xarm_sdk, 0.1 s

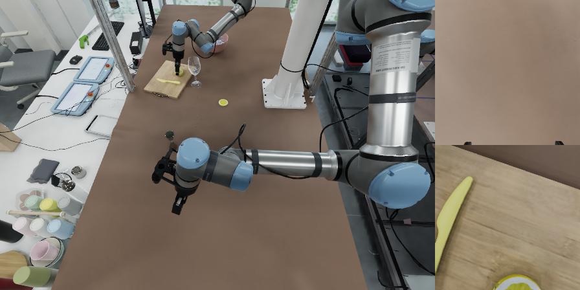R 699 -163 35, 17 1 -98, 7 -100 0, 79. L 505 823 262, 21 1 -98, -25 -97 -6, 88. Camera 373 1104 1015, 2 -56 -83, -100 -4 0
right.set_servo_cartesian([699.3, -162.7, 35.5, 180.0, -10.1, 4.1])
right.set_gripper_position(770)
left.set_servo_cartesian([505.1, 823.4, 261.8, -176.2, -11.3, -15.4])
left.set_gripper_position(850)

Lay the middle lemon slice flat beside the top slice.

right.set_servo_cartesian([699.2, -162.8, 35.5, 179.9, -10.1, 4.1])
right.set_gripper_position(735)
